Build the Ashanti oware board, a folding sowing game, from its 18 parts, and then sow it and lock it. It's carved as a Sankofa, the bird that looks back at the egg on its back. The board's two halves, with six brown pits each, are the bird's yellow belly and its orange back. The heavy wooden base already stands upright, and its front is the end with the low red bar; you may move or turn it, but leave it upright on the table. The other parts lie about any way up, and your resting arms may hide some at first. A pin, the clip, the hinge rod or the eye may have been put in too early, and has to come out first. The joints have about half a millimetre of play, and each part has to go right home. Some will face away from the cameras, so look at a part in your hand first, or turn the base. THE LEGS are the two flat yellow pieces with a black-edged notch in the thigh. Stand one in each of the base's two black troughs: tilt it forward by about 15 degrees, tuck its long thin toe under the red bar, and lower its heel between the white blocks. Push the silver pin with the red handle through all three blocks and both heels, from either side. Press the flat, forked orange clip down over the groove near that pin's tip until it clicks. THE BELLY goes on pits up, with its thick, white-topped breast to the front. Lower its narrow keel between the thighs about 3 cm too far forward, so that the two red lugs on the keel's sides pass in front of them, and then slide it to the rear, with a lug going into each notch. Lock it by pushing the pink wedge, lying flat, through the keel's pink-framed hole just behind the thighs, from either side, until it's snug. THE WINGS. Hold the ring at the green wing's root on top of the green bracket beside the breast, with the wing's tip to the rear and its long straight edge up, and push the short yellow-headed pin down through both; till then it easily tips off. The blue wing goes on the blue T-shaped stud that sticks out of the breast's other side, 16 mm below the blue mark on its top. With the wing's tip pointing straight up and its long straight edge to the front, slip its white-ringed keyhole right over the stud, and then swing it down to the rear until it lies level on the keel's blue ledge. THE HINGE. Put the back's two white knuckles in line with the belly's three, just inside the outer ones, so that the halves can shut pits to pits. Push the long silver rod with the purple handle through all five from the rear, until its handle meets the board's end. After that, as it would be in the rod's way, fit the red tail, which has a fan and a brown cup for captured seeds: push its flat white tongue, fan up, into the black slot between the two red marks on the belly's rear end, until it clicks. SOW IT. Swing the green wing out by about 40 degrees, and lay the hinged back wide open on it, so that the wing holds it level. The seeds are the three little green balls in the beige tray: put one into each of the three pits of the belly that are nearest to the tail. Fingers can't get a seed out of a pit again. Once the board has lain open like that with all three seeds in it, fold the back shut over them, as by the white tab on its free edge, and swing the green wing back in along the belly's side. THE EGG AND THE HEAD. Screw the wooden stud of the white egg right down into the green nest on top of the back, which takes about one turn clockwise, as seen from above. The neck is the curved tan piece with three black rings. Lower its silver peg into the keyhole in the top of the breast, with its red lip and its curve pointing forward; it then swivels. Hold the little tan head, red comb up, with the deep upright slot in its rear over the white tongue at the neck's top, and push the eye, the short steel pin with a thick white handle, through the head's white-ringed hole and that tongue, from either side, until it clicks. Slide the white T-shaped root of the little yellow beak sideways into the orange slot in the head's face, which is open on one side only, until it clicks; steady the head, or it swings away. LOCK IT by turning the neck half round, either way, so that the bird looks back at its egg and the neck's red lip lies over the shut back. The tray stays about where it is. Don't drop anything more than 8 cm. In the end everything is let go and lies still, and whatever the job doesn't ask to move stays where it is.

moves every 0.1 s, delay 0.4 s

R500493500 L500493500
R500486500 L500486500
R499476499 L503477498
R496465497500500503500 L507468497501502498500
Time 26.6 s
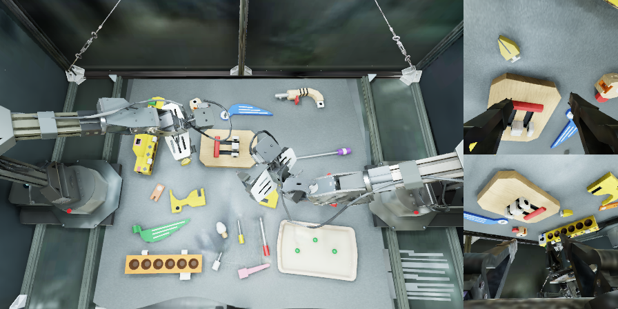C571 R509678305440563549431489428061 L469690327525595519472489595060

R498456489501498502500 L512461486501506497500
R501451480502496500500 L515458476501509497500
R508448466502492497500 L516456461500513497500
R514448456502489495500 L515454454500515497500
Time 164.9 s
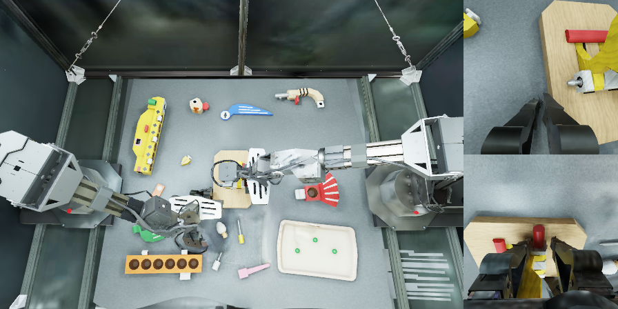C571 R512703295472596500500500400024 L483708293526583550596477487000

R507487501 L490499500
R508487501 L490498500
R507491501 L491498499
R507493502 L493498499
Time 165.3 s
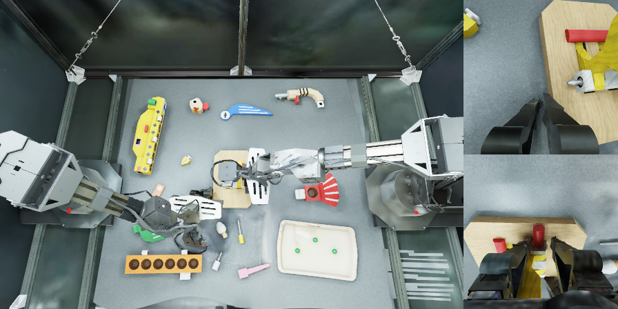C571 R512702295473596500500500400024 L482708293527583549596477486000

R508493502 L494498498
R507491502 L495498498
R507490502 L496498498
R507493502 L496498498
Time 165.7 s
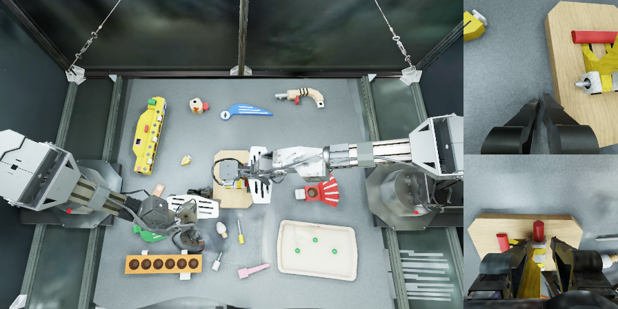C571 R512699295473596500500500400024 L481708293526583550596477487000

R505495502 L496498499
R505497502 L497499500
R505498502
R505499502
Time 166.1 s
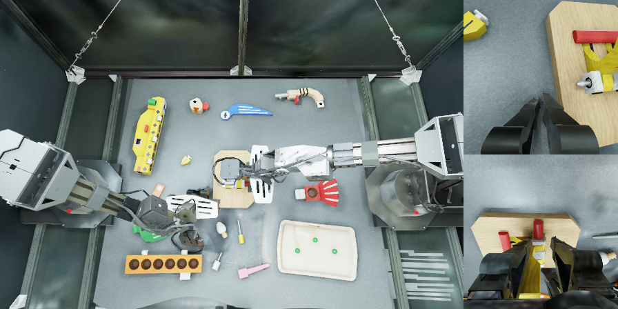C571 R513696295472596500500500400024 L480708293527583549596477486000

R505499502
R504500502
R504501502
R503501502
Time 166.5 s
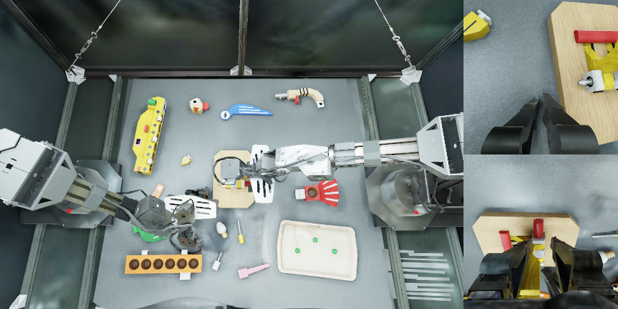C571 R513695295473596500500500400024 L480708293527583549596477486000

R504503502
R503502501
R502502500
hold
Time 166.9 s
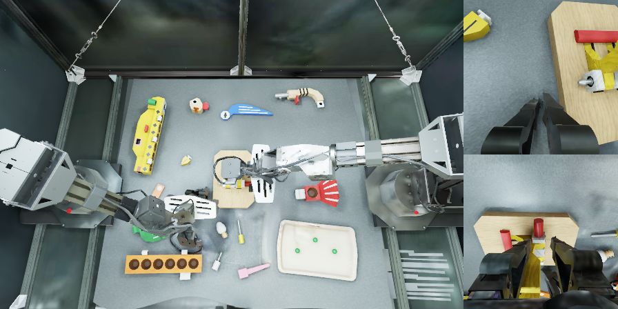C571 R514695295473596500500500400024 L480708293527583549596477486000

hold
hold
R501494499 L499495498501500501540
R502486500 L498490498501500501540
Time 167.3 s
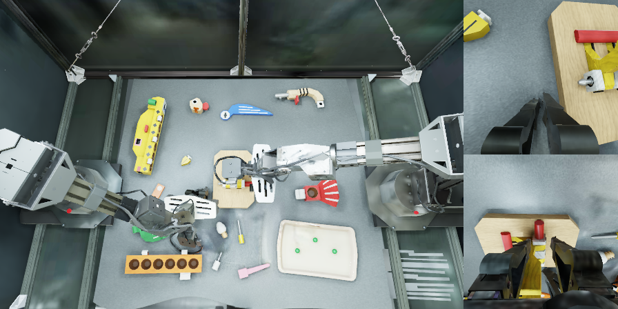C571 R514695295473596500500500400024 L480708293527583549596477486000

R504475499 L495483497500501501531
R505466498 L493480497499502502511
R506459497 L492483498499502502500
R507456495500499502500 L490488499499502503500
R507460495 L491492499499502503500
R509461494 L493494500
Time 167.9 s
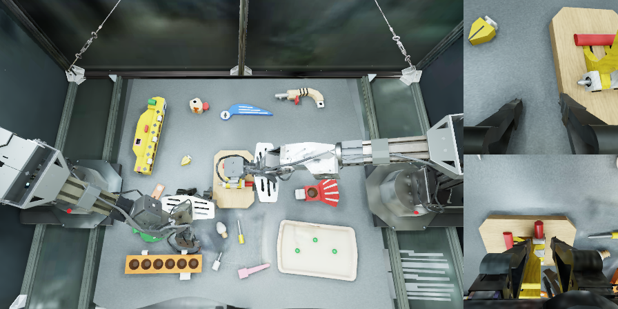C571 R517689295475597500499500400024 L478703292526583549597478486040

R511461493 L494496500
R513459492 L495496500500502502500
R515460491500498501500 L497498500
R517461491
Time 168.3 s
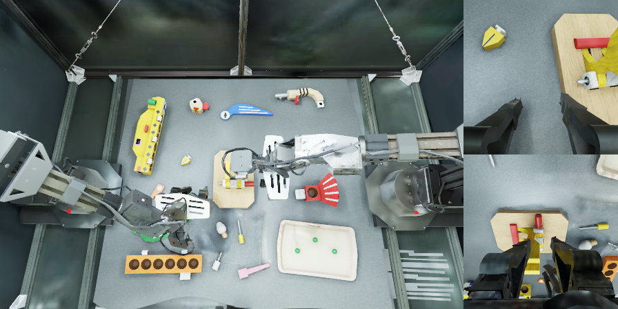C571 R521676294474597500499500400024 L475699292525584548597480485040

R518461492
R521463492501498501500
R522464492
R523465491
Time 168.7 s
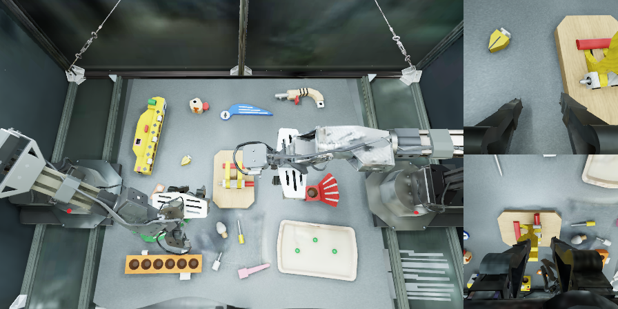C571 R528663293474596500500500400024 L474698292524585547597481484040

R524468491
R526470493
R527471493500499501500
R529473493
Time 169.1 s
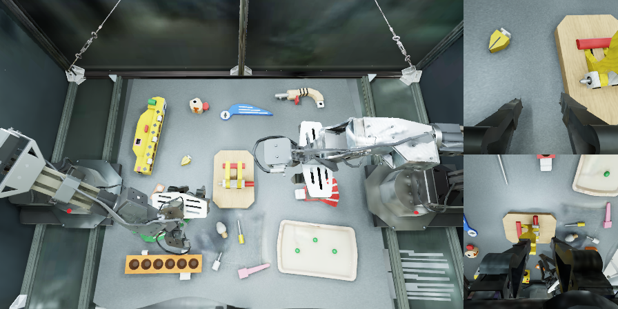C571 R537650291473596501501501400024 L474698292524585547597482484040

R530475493
R530478494
R532482494
R531485495501498499500
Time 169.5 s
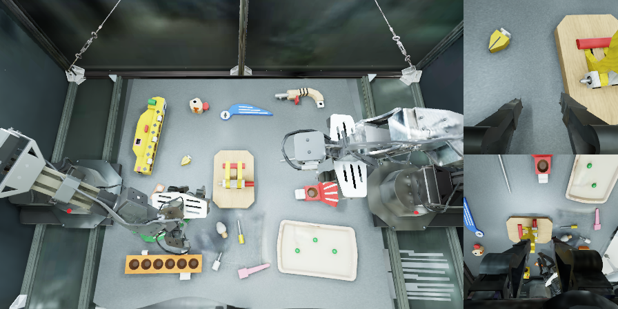C571 R547640289471596501501501400024 L474698292524585547597482484040

R526490495
R523498495
R519502496
R516504497
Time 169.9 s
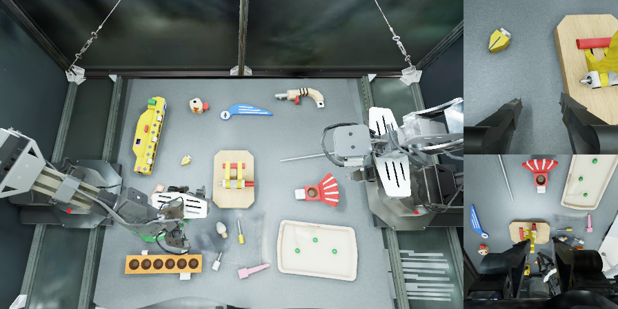C571 R560631288469595501501502400024 L474698292524585547597482483040

R512505497
R506506497
R503508497
R501511498
